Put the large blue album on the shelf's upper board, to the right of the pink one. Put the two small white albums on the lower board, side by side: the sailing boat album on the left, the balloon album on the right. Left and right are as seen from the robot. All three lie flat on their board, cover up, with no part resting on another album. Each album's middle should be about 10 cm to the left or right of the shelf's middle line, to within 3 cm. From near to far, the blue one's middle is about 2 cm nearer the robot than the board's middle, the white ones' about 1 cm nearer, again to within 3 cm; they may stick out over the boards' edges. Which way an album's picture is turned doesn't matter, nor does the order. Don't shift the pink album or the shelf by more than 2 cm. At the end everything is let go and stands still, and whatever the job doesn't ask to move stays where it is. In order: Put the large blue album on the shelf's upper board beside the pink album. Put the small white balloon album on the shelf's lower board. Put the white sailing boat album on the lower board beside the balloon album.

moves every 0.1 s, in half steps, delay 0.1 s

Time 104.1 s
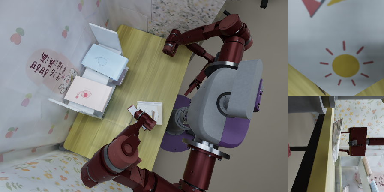C577 R573756318436500423500400500092e544717402 L490758273499600499564500423093e468604230

L513500512502504499500
L517500517503504497500
L521500520e494512502
L521500522503502497500
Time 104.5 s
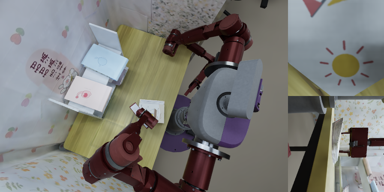C577 R573756318436500423500400500092e544717402 L493758275500600500563500422093e469605231

L522500519
L520500518503504497500
L521500520503504497500
L514500514
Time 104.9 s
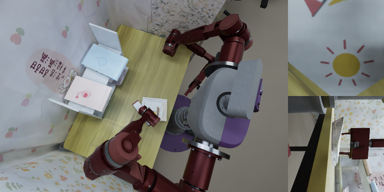C577 R573756318436500423500400500092e544717402 L497758280503600503561500421093e468607232

L514500514501502497500
L519500516501504497500
L522500519503504497500
L523500521
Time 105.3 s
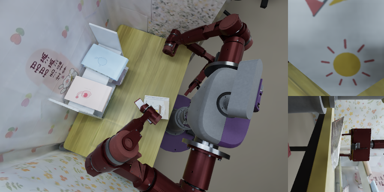C577 R573756318436500423500400500092e544717402 L502758284505600504559501419093e469609234

L521500520503502497500
L521500520502504495500
L521500520
L516500513501502497500e509500512
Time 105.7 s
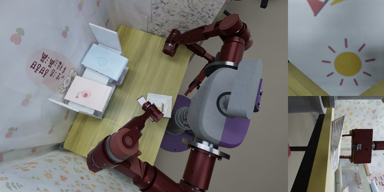C577 R573756318436500423500400500092e544717402 L505758287507600505558500418093e469610236

L515500511
L519500516502504499500
L521500520503504497500
L521500520
